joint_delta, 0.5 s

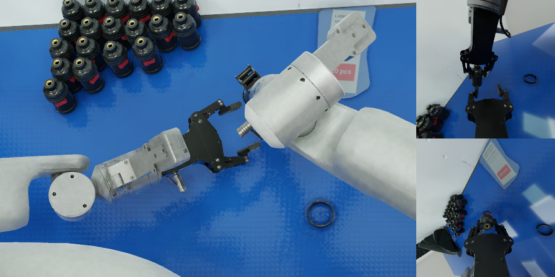R joints 34 45 -59 -116 130 -17 -63, 428 -86 127, 51 26 -82, -56 -63 -54, 39. L joints -44 36 99 -90 -26 -14 17, 397 -55 85, 53 -81 -24, -82 -43 -38, 57. Camera 5 -202 861, 42 22 -88, 10 -98 -19

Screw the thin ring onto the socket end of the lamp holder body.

R636546359502304898559461 L525492500468433521424501
